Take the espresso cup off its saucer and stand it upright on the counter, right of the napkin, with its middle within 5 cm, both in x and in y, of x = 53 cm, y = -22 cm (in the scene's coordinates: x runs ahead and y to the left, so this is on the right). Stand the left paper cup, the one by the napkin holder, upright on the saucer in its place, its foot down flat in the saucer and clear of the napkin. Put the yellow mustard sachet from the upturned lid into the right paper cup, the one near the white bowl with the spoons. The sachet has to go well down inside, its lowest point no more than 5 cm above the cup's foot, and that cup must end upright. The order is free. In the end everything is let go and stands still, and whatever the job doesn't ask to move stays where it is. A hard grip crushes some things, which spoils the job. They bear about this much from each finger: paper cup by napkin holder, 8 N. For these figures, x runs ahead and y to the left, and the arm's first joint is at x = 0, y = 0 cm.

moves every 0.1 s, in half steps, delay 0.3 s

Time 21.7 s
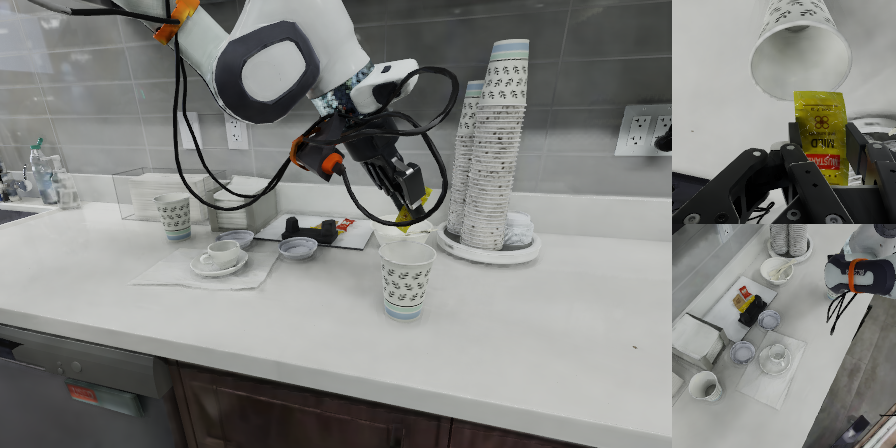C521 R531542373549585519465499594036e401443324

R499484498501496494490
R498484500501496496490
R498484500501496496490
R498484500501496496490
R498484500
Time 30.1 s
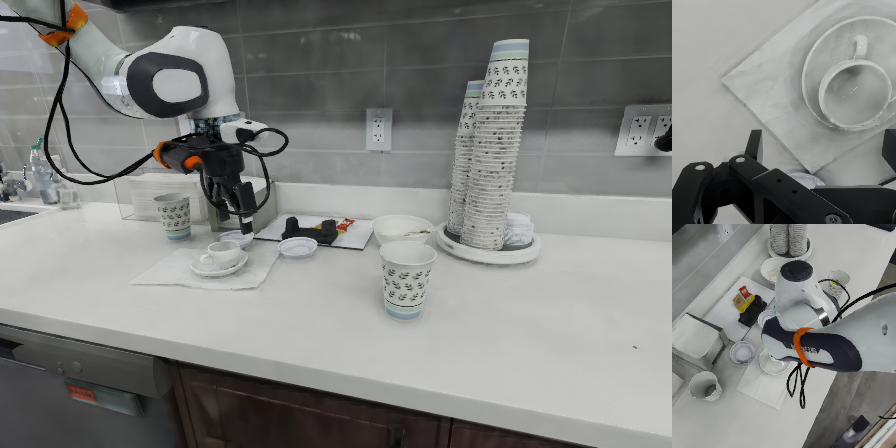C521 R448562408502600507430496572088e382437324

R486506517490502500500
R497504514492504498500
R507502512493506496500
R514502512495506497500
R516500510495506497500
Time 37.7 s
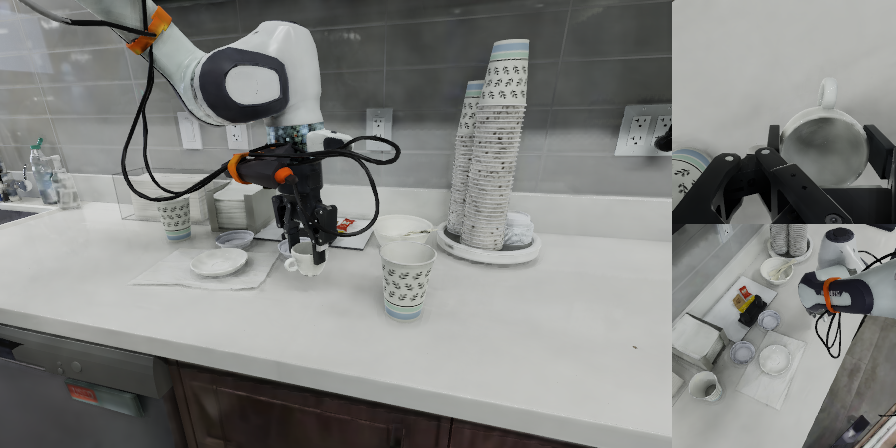C521 R489566380503600498431503572063e398442328

R503530519505496503490
R501516521507498504490
R501508521508498502490
R500504518508498502490
R498508518507498504490
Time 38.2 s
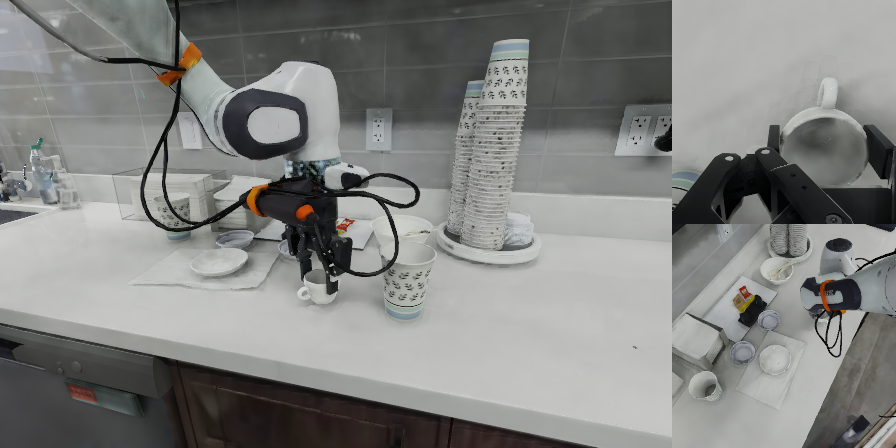C521 R493578378501600497430503572063e405447332

R496510516507498504490
R494512515505498503490
R494512515505498503524
R495512513505498503524
R493512513505498503524
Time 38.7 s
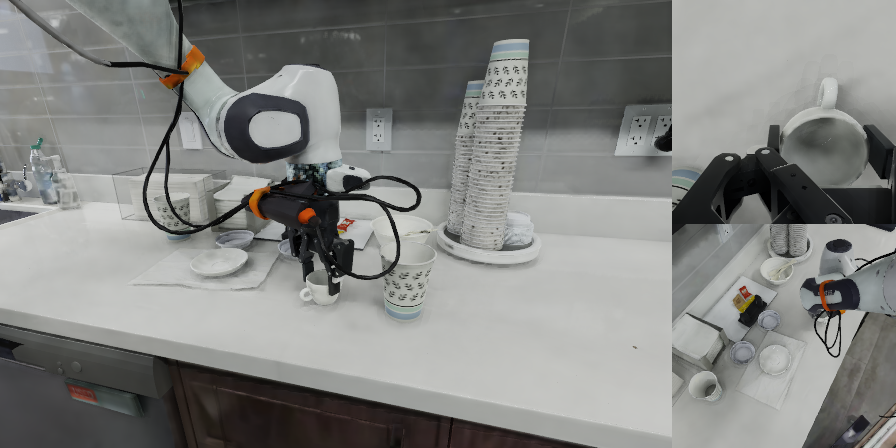C521 R494578379501600498430503572063e406447333

R492508515505498503518
R494498515505498503510
R494490515505498503500
R497486512
R498488508
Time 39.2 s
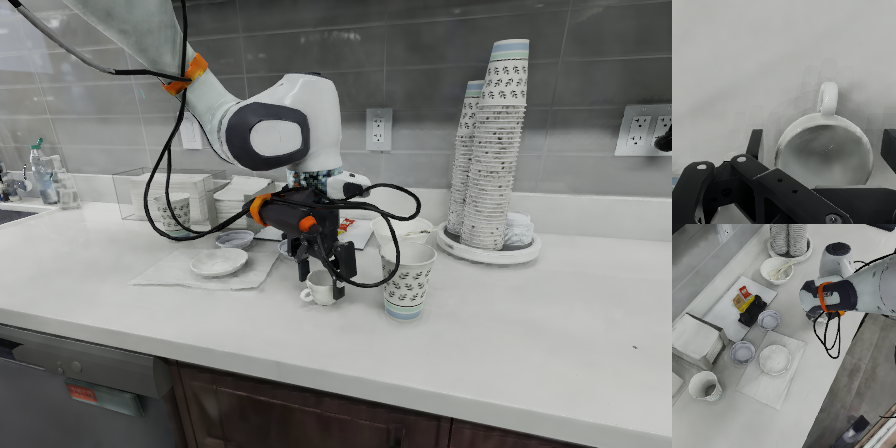C521 R494581379501600498430502572087e407448333

R496492501
R495494497
R493496494
R493496494
R495496495
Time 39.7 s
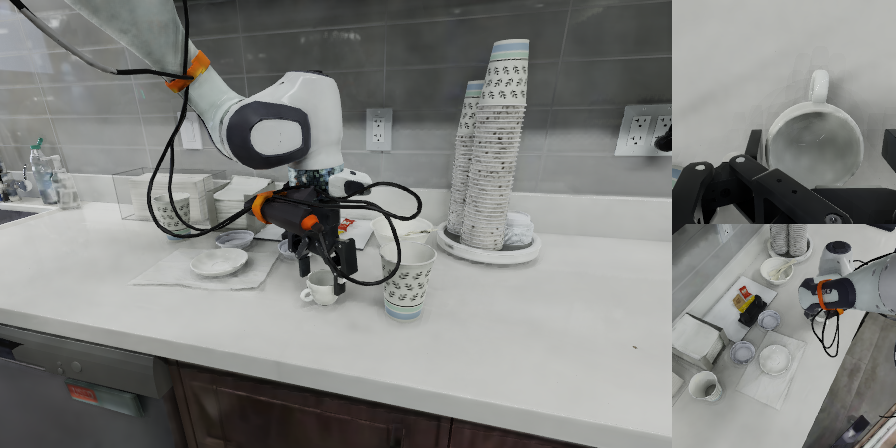C521 R494580381500600500430500571088e407448334

R497496497
R499496498
hold
hold
hold
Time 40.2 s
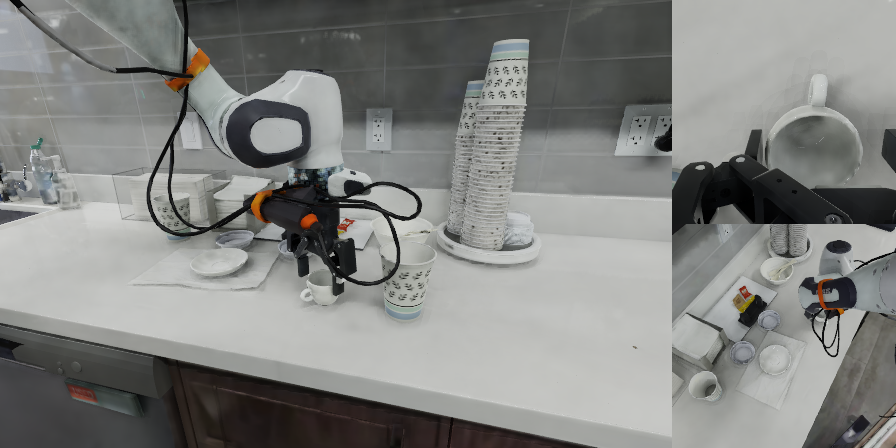C521 R493580381499600500430500571088e407448333

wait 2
R499482498
R499464498
R498426500505490497500
R500394502512478495500
R463388524521464491500
R425396546528456488500
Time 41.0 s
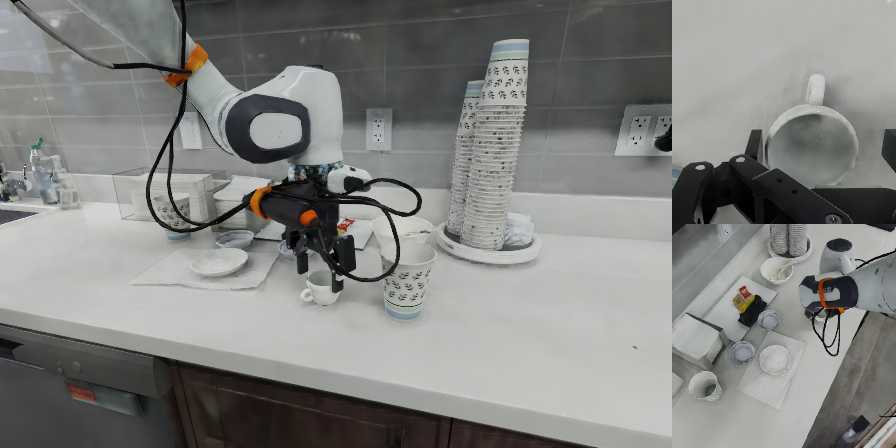C521 R493578380499600500429499571088e405447332

R377428567530450489500
R351456581532448487500
R339474586532448487500
R338482588532448485500
R343484587532450485500
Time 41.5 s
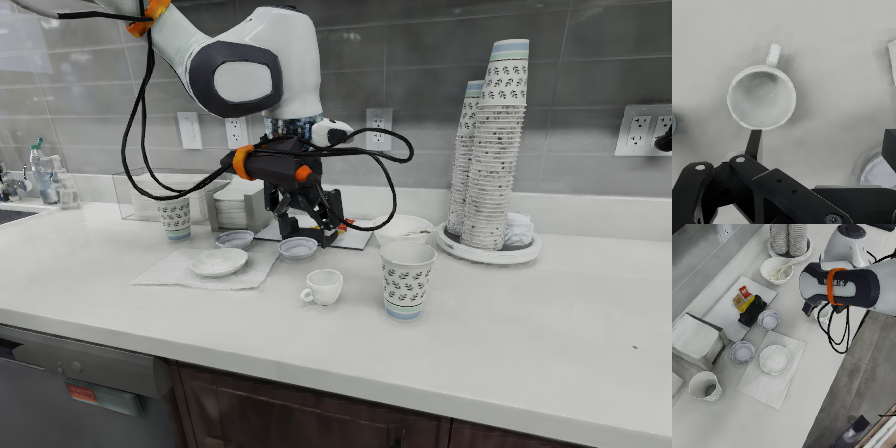C521 R484560389501599515414493551088e394440325

R347480586534450486500
R350480585534450488500
R352478585533450490500
R355478586533452492500
R357478589533452492500
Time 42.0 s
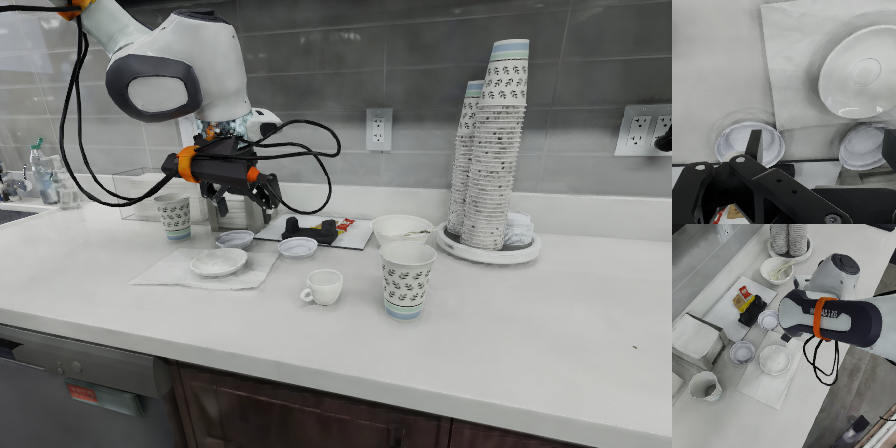C521 R453556409496593536402490517088e379436319

R360482591532454494500
R364486592532454494500
R380496588530460495500
R397504584528462496500
R424512576521470497500
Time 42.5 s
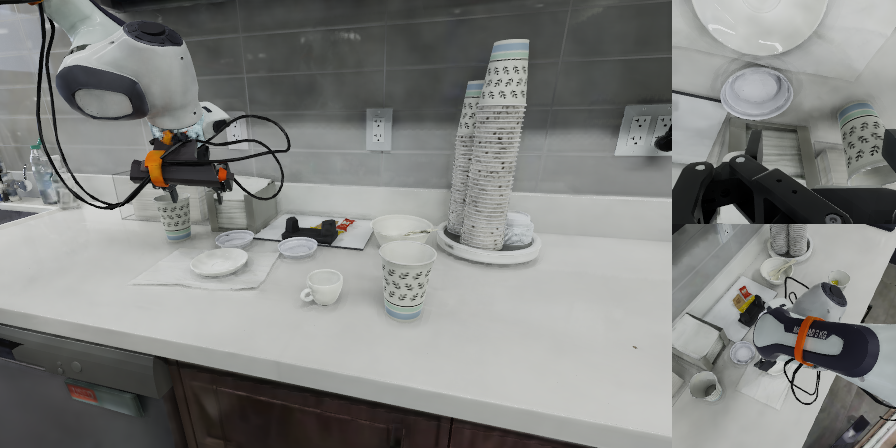C521 R423551427483583552402491482088e372435317

R444520571519474498500
R464524563515480499500
R476526556513484499500
R486524548508490500500
R490522543506492499500
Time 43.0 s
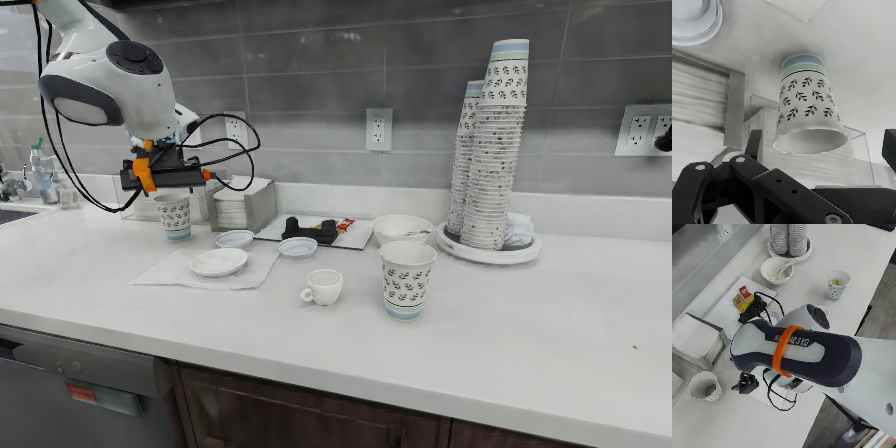C521 R403550440471574561409497459088e372435319

R496520532
R503516523
R506516518
R507514514
R507514512
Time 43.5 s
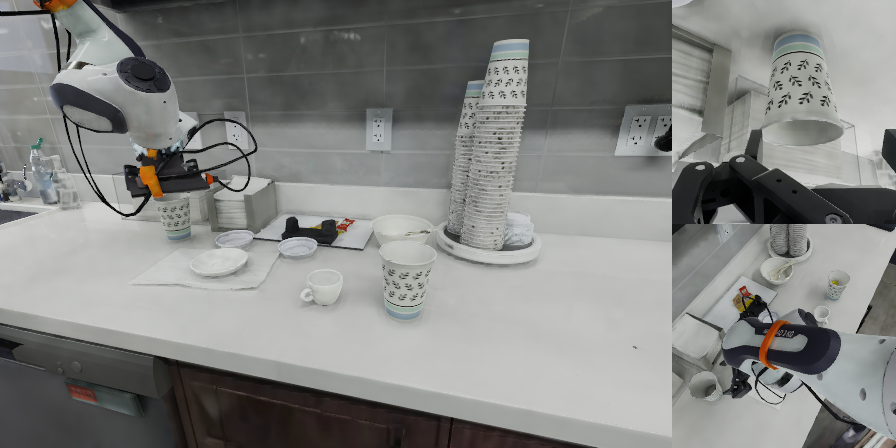C521 R399551445466570562412500453088e374436324

R507514512
R508514510
R506510508
R507506506
R508502502
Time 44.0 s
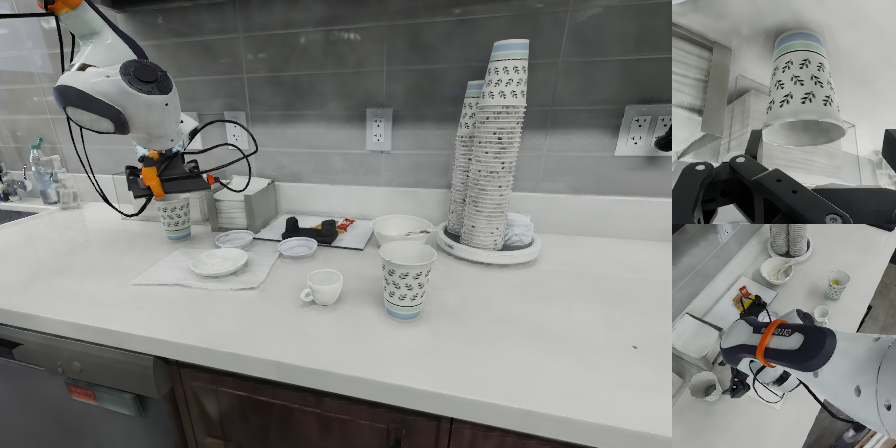C521 R399552447466570562412500452088e375436326

R506500499
R502498499
hold
hold
R499498498
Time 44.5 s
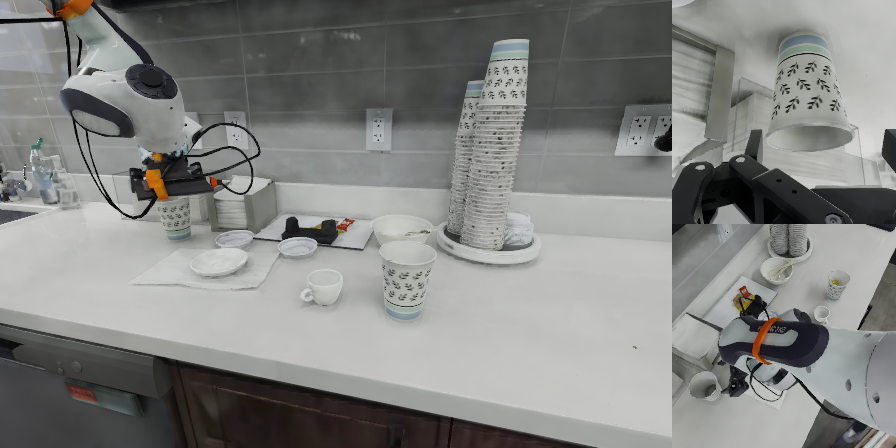C521 R400554448466570562412499453088e376437328

R499498496
R499498496
R499498496
R499498496
R499498496
R499498496
R499498496
R499498496
R499498496
R499498496
R495514503
R493532513
R485556527
R479580542
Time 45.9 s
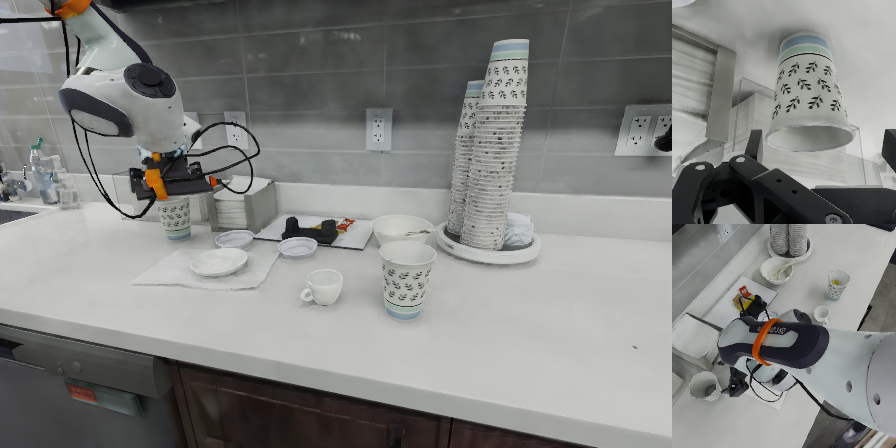C521 R400553448467571562412500453088e376437328

R477588552
R479586559
R486572558
R491560555
R494546548
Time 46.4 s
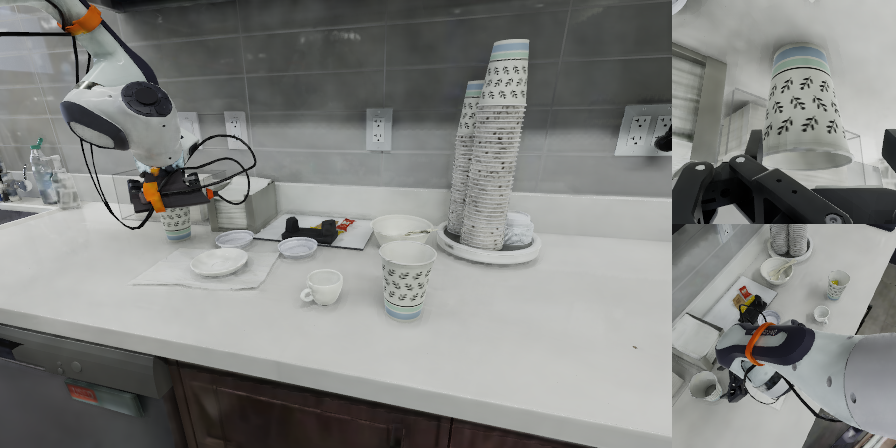C521 R397561450467570563411500454088e378439333

R496538542
R497530536
R496526532
R497522528500500498494
R498518524500500498494
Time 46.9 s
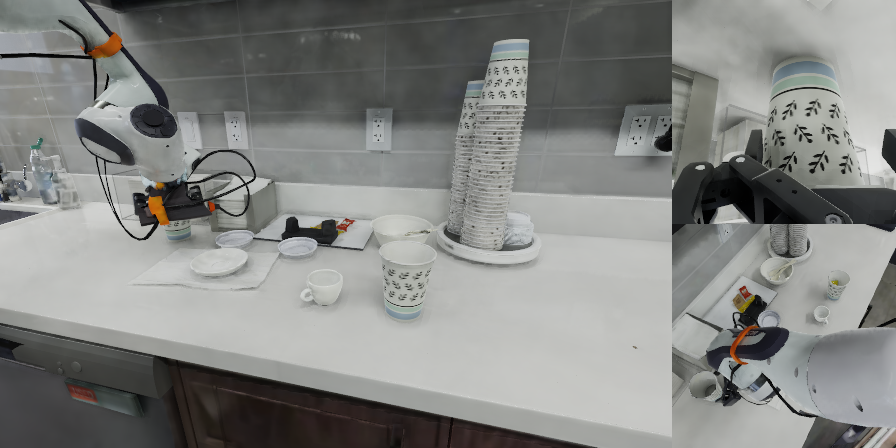C521 R395569455466571562412499453088e381442341

R499516522500500500495
R499514520
R499514520
R500514518
R501512513
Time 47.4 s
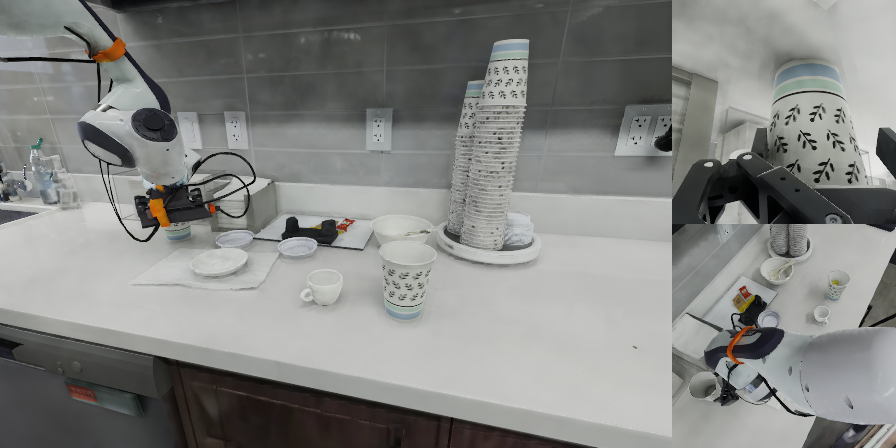C521 R394570456467571563412500453081e382443343

R502506509
R501502502
hold
R501494496
R501494496
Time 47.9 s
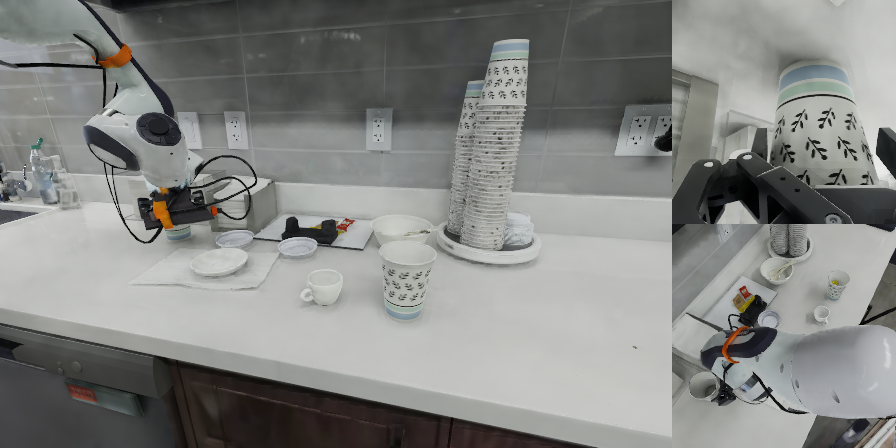C521 R394573459466571562412499453081e383445346

R501494496
R501494496
R501494496
R501494496
R501494496
R499496496
R499496496
R499498496
R498500493
R498502493
R497502495
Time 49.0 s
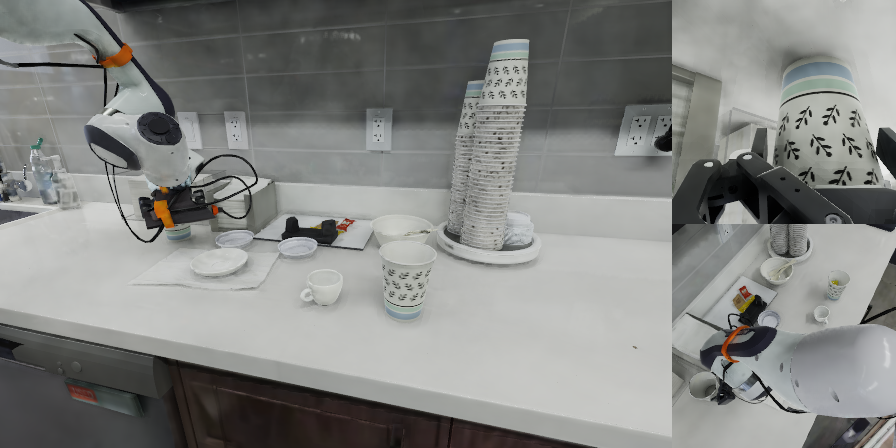C521 R395572459467570563412500453081e383445346

R497500497
hold
hold
hold
hold
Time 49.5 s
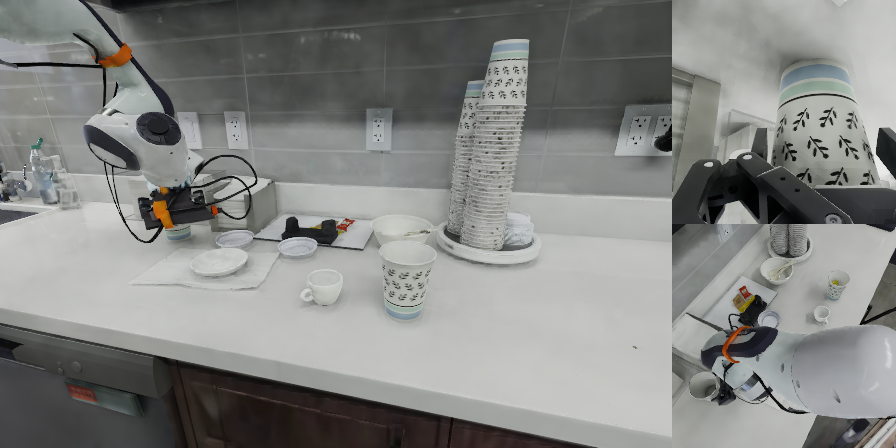C521 R394572459467571563412500453081e383445346

hold
R497498503
R496496509
R493494513
R492494517
R493492521
R494490523
R497486520
R500482516
R501462513
R502442511
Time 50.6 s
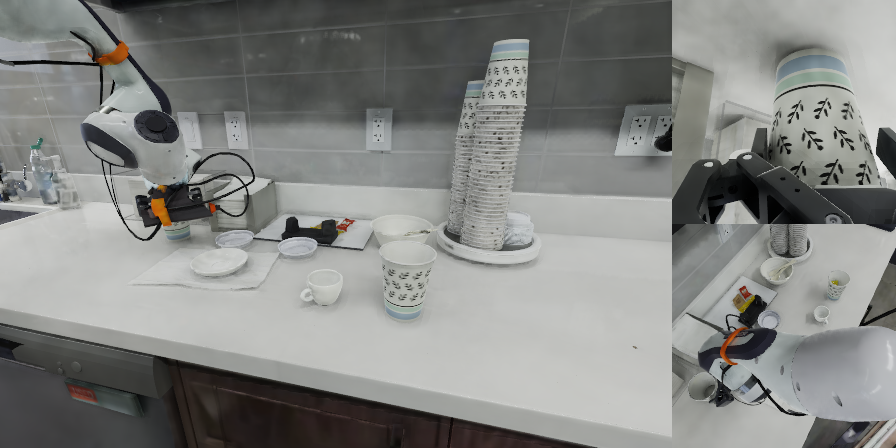C521 R393571460466570563412500452081e382444345

R514414495
R527392476496502499500
R555412435494500501500
R580440400493500502500
R597472373493500504500
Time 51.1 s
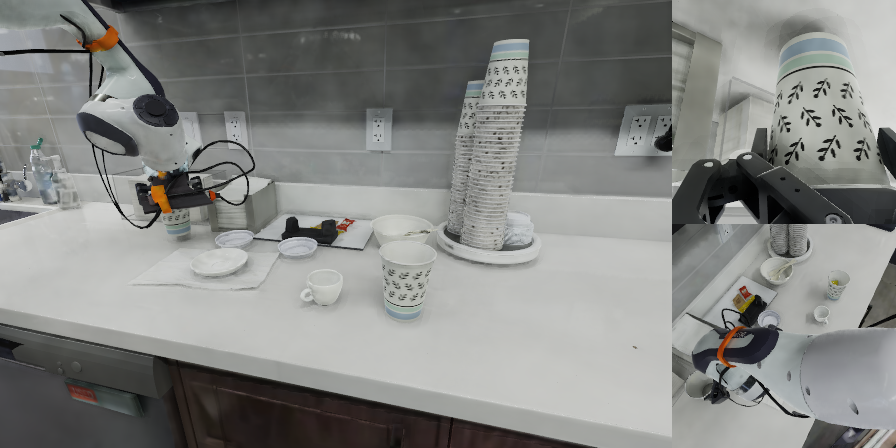C521 R394562462467570563412501453081e380442341

R604494363492500506500
R601502364494500507500
R598500369497498505500
R594498377
R593496381502496500500
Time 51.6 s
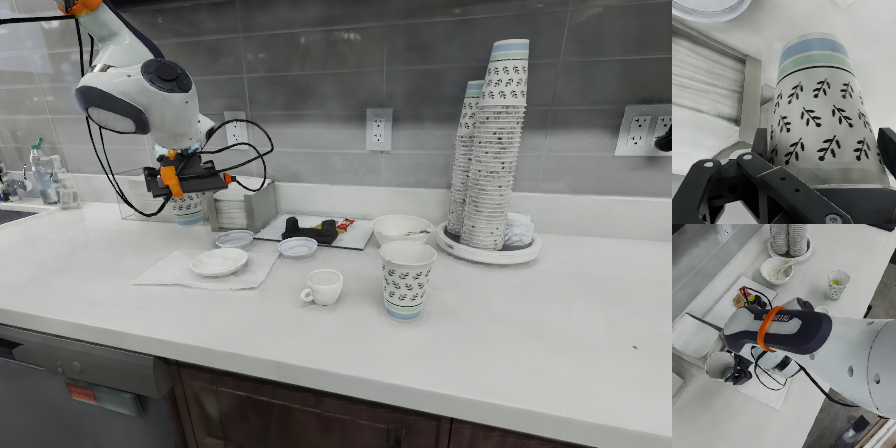C521 R410553445468572562411500454081e378437327

R581500394
R572504408
R552512430
R540518448501494502500
R525524467502494500500
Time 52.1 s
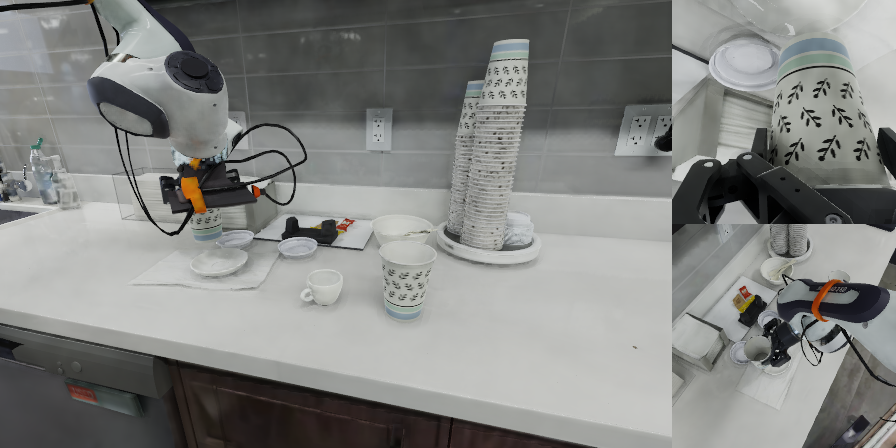C521 R430553422468571562411499455081e379436319

R516530477
R511532488
R507532496
R508526502
R509518504
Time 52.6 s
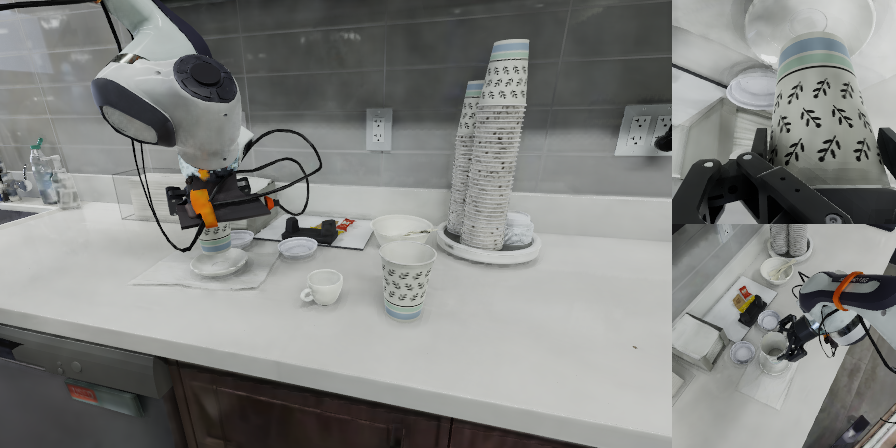C521 R436556413468571563411501455081e381436318

R509512504
R511508507
R511506507
R511506507
R511506507
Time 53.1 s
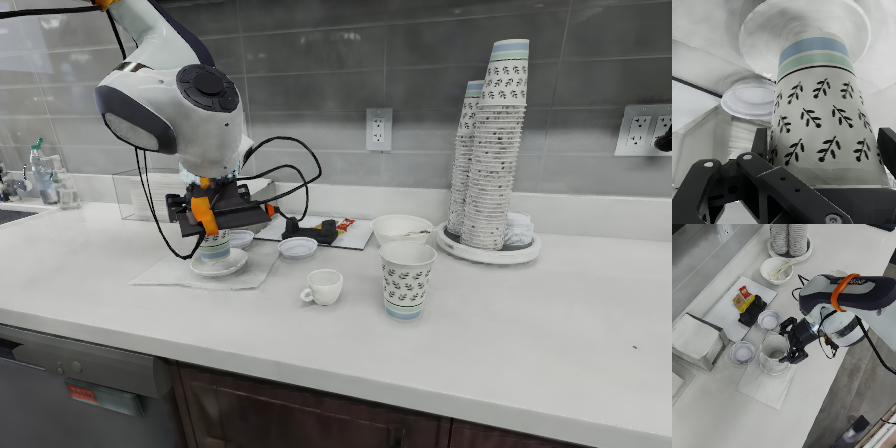C521 R435559412467571562412500453081e382436319

R508504508
R506504508
R502502507
R499500506
R497498503
R498496501
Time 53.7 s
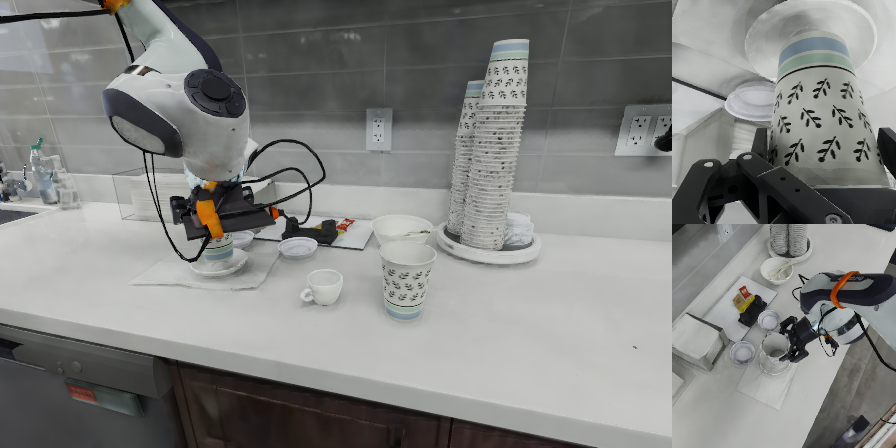C521 R437559413467571562412500453081e383436320

hold
hold
hold
hold
hold
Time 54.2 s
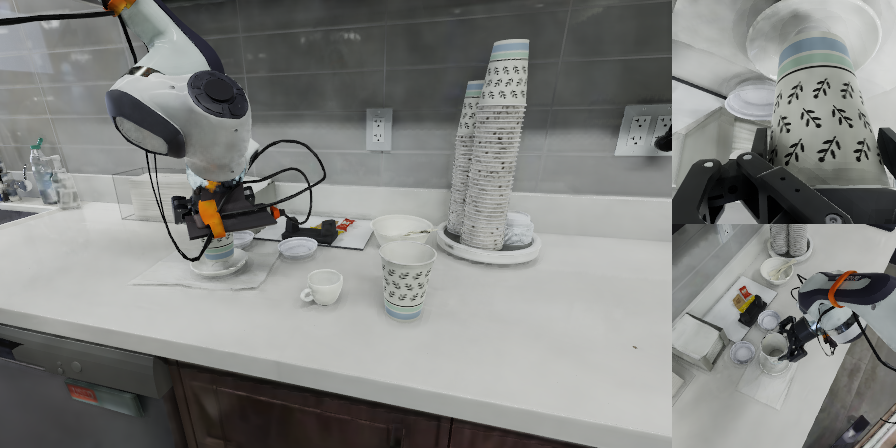C521 R437559414466571562412500453081e384437321

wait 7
R497500497
R497500497
R497502497
R497502497
R497502497
hold
hold
hold
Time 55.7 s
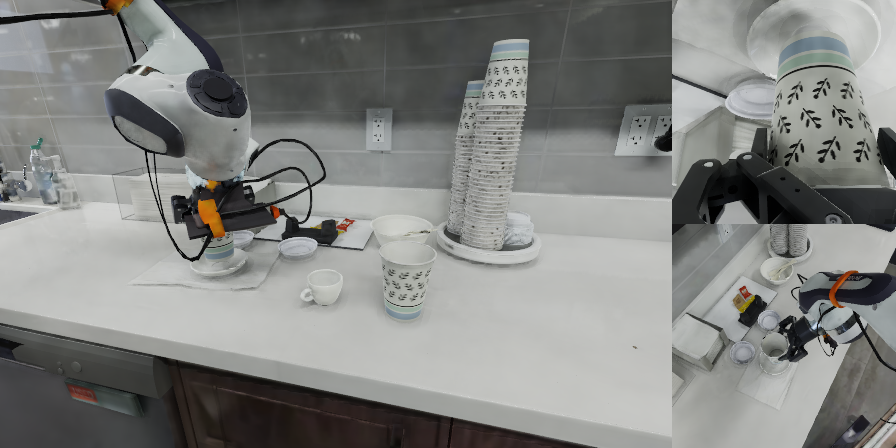C521 R437559413466570562412500453081e384436321

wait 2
R498512508
R493522513
R492530515
R494538515
R501542513
R505542512
